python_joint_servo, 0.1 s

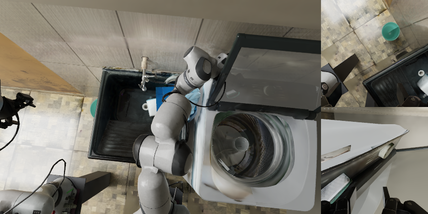R joints 15 45 -36 -81 -42 108 9, 641 -638 770, -26 -86 -44, 6 -47 88, 46. L joints -2 -33 2 -126 1 93 -58, 370 303 946, 0 0 -100, 85 -53 0, 88. Camera 282 -260 1749, 22 2 -98, 11 -99 0
right.servo_j([0.261, 0.779, -0.622, -1.405, -0.729, 1.886, 0.159])
right.gripper.move(0.046)
left.servo_j([-0.027, -0.582, 0.040, -2.200, 0.018, 1.617, -1.017])
left.gripper.move(0.088)

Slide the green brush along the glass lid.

right.servo_j([0.215, 0.807, -0.621, -1.367, -0.725, 1.914, 0.123])
